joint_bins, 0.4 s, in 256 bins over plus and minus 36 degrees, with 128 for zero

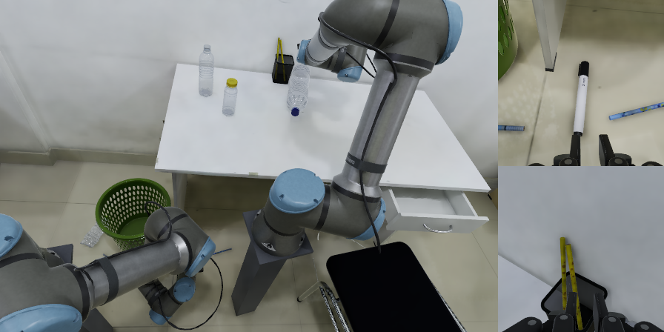R joints -117 -121 -99 -7 126 -28, 672 -615 913, 78 26 -57, 29 -96 -5, 18. L joints -151 -216 -70 44 117 -45, 209 -87 104, 62 -17 -76, -18 -98 7, 19. Camera -332 0 1478, 58 -29 -76, -28 -95 15

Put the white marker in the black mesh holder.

128 128 128 128 128 128 52 138 121 146 122 123 145 54
